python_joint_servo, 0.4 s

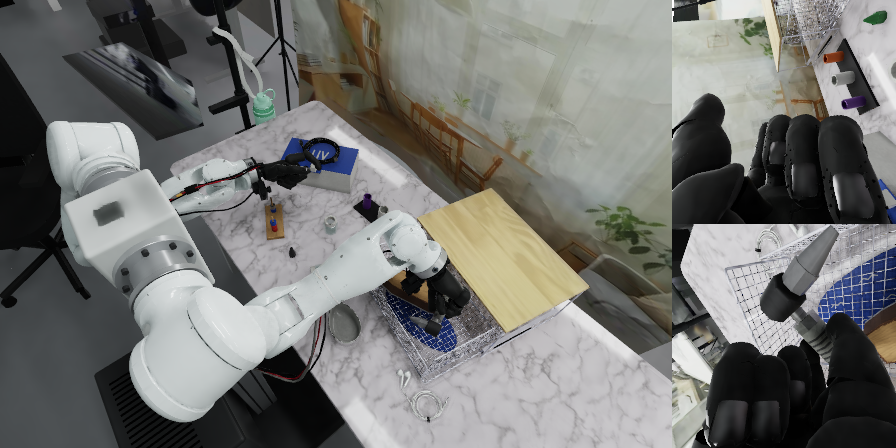R joints -69 -108 99 -90 -150 9 76, 453 -306 153, -3 3 -100, -36 93 4, 18, tips 6 -126 192, 19 -146 185, 11 -119 114, 15 -111 103, 21 -115 96. L joints 116 -74 -94 -121 -2 10 -8, 417 161 262, 42 -89 16, 83 31 -47, 49, tips -42 126 204, -31 178 203, -11 118 119, -7 114 105, 2 117 92. Camera 42 -428 964, 37 47 -80, 79 -61 0
right.servo_j([-1.204, -1.880, 1.727, -1.566, -2.615, 0.160, 1.333])
right.gripper.move(0.018)
right.move_thumb(0.006, -0.126, 0.192)
right.move_index(0.019, -0.146, 0.185)
right.move_middle(0.011, -0.119, 0.114)
right.move_ring(0.015, -0.111, 0.103)
right.move_little(0.021, -0.115, 0.096)
left.servo_j([2.031, -1.283, -1.641, -2.120, -0.044, 0.174, -0.142])
left.gripper.move(0.049)
left.move_thumb(-0.042, 0.126, 0.204)
left.move_index(-0.031, 0.178, 0.203)
left.move_middle(-0.011, 0.118, 0.119)
left.move_ring(-0.007, 0.114, 0.105)
left.move_little(0.002, 0.117, 0.092)

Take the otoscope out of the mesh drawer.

right.servo_j([-1.274, -1.896, 1.569, -1.668, -2.692, 0.054, 1.321])
right.gripper.move(0.000)
left.servo_j([1.932, -1.155, -1.636, -2.082, -0.021, 0.150, -0.262])
left.gripper.move(0.048)
left.move_index(-0.031, 0.179, 0.204)
